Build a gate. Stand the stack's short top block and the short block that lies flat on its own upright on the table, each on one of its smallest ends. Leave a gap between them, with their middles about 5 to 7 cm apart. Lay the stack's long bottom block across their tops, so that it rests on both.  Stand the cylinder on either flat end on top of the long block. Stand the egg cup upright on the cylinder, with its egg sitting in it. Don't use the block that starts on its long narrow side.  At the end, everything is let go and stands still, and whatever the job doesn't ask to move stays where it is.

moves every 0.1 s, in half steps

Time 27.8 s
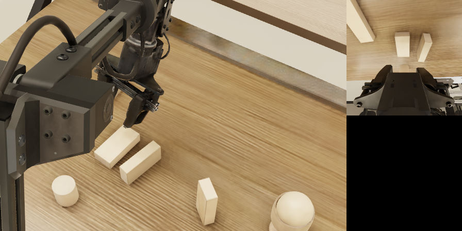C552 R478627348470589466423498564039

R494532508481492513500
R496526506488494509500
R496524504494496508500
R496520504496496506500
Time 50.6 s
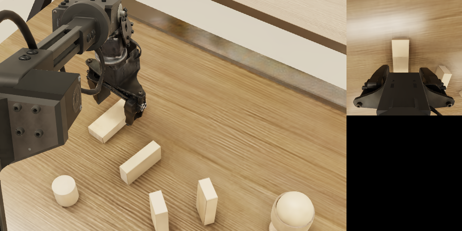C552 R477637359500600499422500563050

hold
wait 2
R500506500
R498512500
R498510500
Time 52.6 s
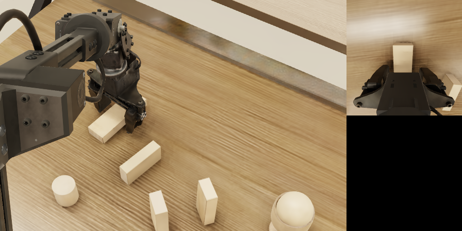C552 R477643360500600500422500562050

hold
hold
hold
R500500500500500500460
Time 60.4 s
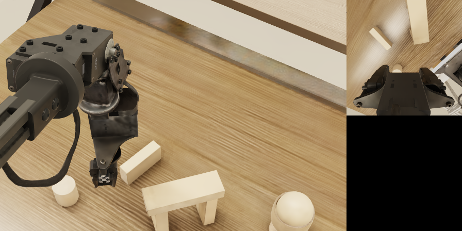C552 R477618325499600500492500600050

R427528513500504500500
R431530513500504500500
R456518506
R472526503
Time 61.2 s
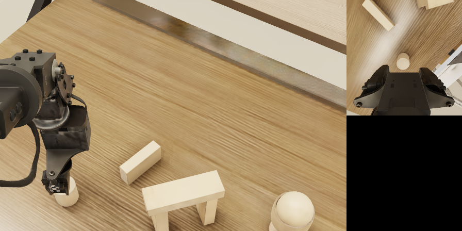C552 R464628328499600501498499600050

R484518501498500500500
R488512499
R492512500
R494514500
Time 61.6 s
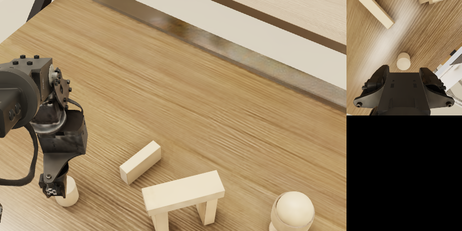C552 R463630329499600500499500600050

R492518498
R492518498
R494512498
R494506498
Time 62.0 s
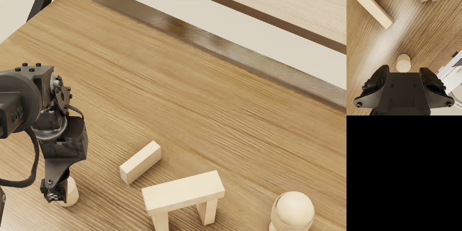C552 R463633329499600500498500600050

R494502498
R494502498
R494502500
R494502500
R496500498
hold
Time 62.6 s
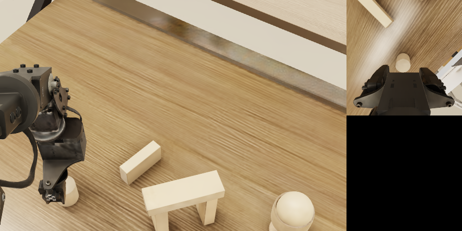C552 R462633328499600500498500600050

hold
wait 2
R500506500
R500512500
R498510498
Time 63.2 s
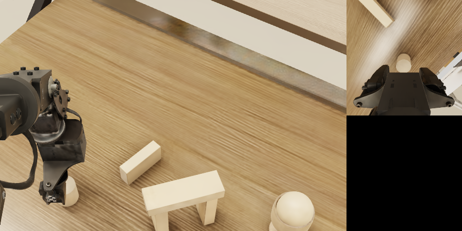C552 R462634328499600500498500600050

R498510498
R498514500
R500516498
R500516498
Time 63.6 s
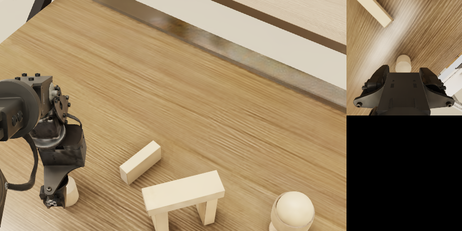C552 R462636328499600501498499600050

R498514498
R498514498
R500516498
R500516500
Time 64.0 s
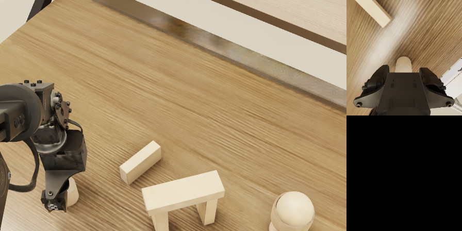C552 R462639329499600501498499600050

R500514498
R500512498
R500512498
R500508498
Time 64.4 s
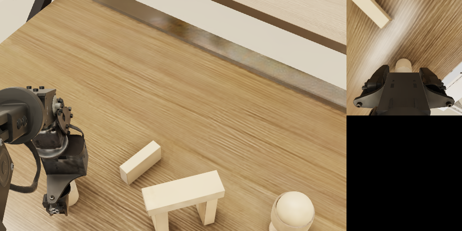C552 R462641328499600500498500600050

R500504498
hold
hold
R500502500500500500460
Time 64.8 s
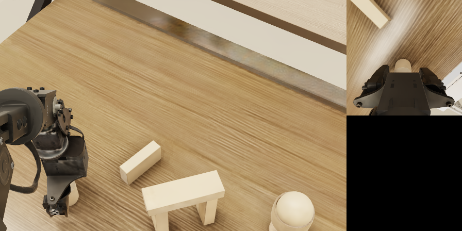C552 R462641328499600500498500600050

R500502500500500500460
R500502500500500500463
R500500500500500500472
R500500500500500500472
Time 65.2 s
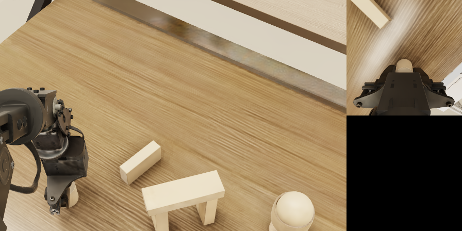C552 R462641328499600500498500600028

R500500500500500500472
R506492498500496500490
R510486496500492500490
R526466495500482500490
R538450494500474500490
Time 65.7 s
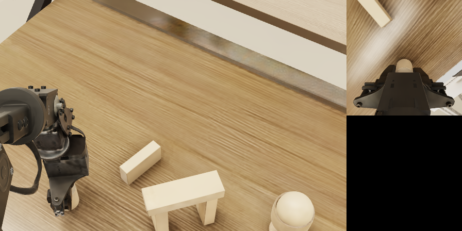C552 R463639326499600497486503599028

R550436498506472500490
R556432499506470498490
R558430499506470498490
R558430499506470498490
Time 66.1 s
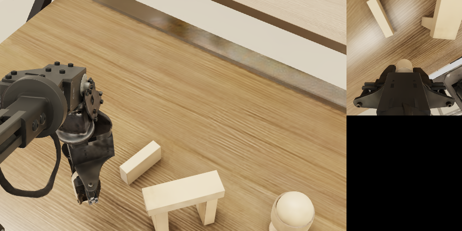C552 R471630324498600496464503593028

R560434499508470498490
R560434497508470498490
R562444493506472498490
R560454493506472496490
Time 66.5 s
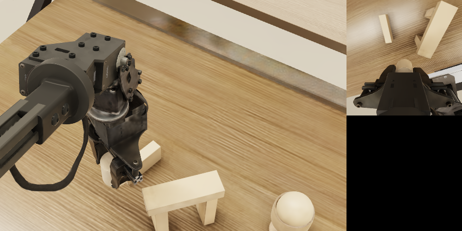C552 R480619323497600497441500581029

R559470491504470496490
R559478491504470496490
R561486489502470498490
R559490489502472498490
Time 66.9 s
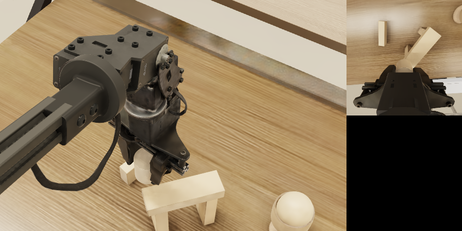C552 R491615322498600500420498560029

R540492492500486496490
R532500494500490498490
R532504494500486498490
R532504494500488498490
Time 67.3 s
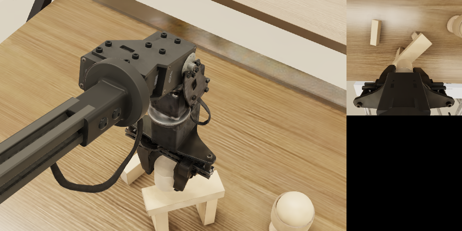C552 R495616320498600498415499552029

R524506495500494498490
R518506499502496498490
R514508499
R512508499
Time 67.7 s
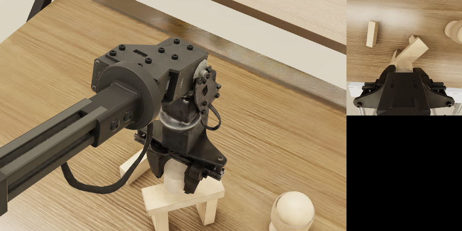C552 R498618320498600499413499548029

R510508498
R508508496
R506506496
R506502496
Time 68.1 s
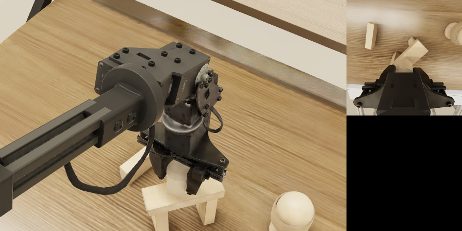C552 R498619321498600499413499548029

R506500496
R506498496
R506498496
R506498498
R504498498
hold
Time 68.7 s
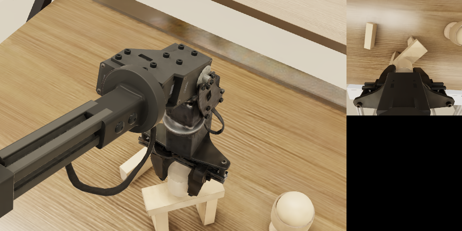C552 R499619320498600499413499549029

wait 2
R504504500
R506510500
R504514498
R500514496
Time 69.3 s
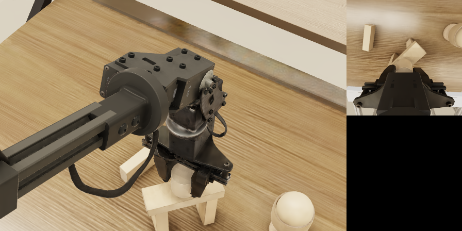C552 R499621320499600500413499549029

R500512498
R500510500
R500508498
R500508498
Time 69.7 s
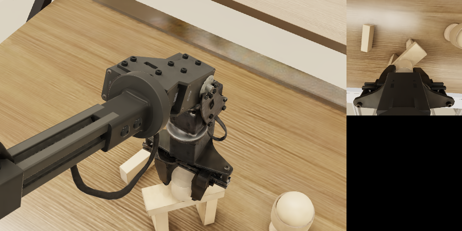C552 R500622320499600500413499549029

R498506498
R498504498
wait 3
R498502500500498498523
R500502500500498498523
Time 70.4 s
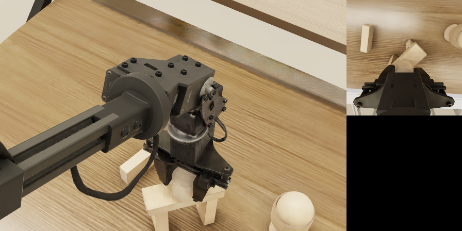C552 R500623320499600500413499549039

R500502498498500500519
hold
hold
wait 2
R500486502
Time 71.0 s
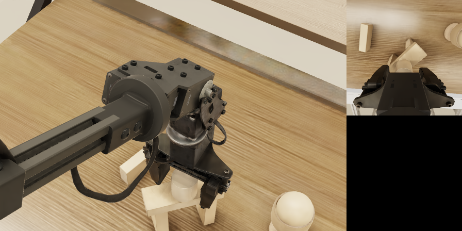C552 R500623320499600500413500548050

R500474500
R502454500
R508438504
R536442508506504496500
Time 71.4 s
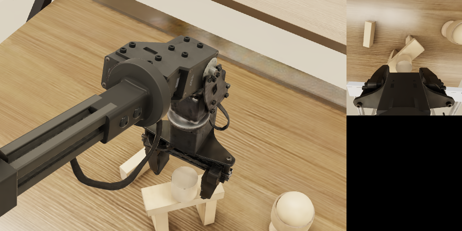C552 R499617320498600497412499548050

R560454507504506498500
R574478504502510498500
R580498502502512500500
R580506500500512502500
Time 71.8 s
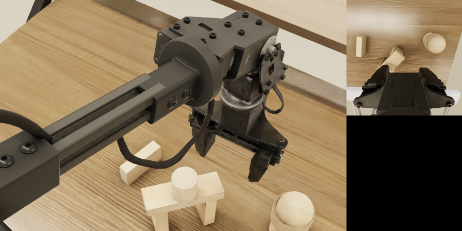C552 R514611322500600500415500552050

R554502501500508502500
R550512500500508502500
R560520503502508500500
R568522501502508500500
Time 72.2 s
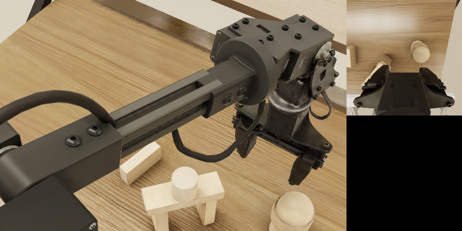C552 R524614322499600499417500556050

R550518498500508502500
R536522500502506502500
R528526501
R524524501502504500500
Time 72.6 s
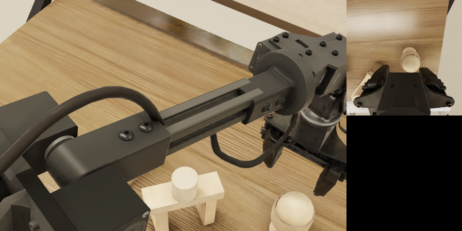C552 R531619322498600499418499558050

R522520501
R518516501
R516512503
R512506503
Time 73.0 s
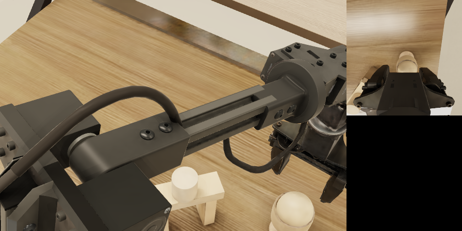C552 R533622322498600498419499559050

R508506502
R506510502
R506512500
R504512500
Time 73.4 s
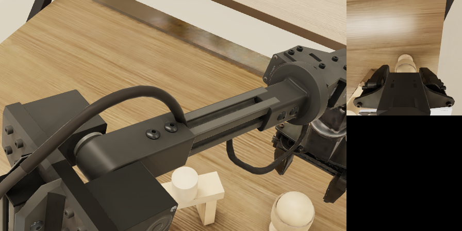C552 R534624323500600500419500559050

R502508500
hold
hold
hold
R502506498
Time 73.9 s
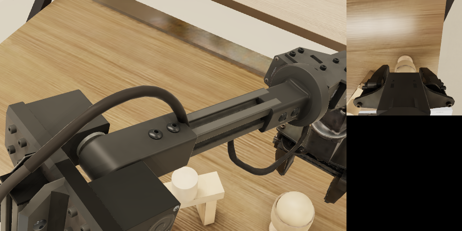C552 R535624323500600500419500559050

R502510498
R502514498
R500516498
R500512498
